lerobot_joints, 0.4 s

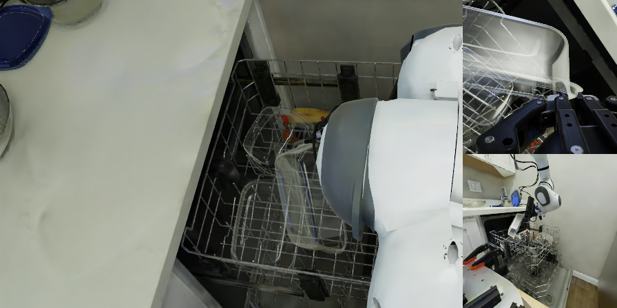R joints -9 35 5 -117 78 110 -20, 564 171 -66, 8 93 -36, 65 23 73, 10. Camera -4 0 856, 49 29 -82, 14 -96 -26
{"j1.pos": -9.4, "j2.pos": 35.2, "j3.pos": 4.5, "j4.pos": -116.5, "j5.pos": 78.1, "j6.pos": 110.0, "j7.pos": -20.4, "grip.pos": 11}

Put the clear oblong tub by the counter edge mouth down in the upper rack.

{"j1.pos": -11.8, "j2.pos": 56.9, "j3.pos": 3.2, "j4.pos": -96.8, "j5.pos": 73.7, "j6.pos": 101.6, "j7.pos": -1.2, "grip.pos": 1}
